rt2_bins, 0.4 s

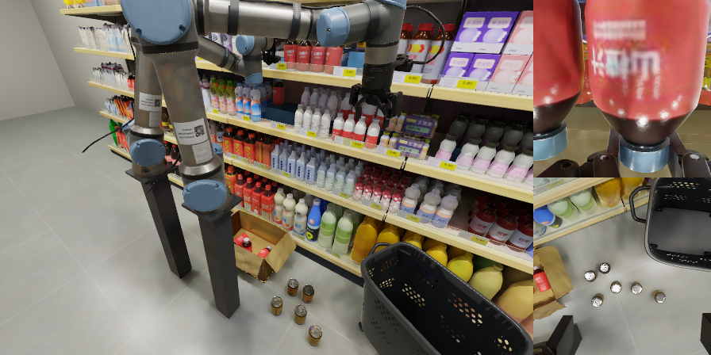R 284 -630 1052, 16 -6 -98, -34 -94 0, 88. L 642 -132 1263, 99 -11 7, 11 99 0, 33. Camera -455 -775 1298, 69 49 -54, 58 -81 0

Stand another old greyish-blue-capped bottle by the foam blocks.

0 128 128 128 128 128 128 0 126 128 128 128 128 128 98
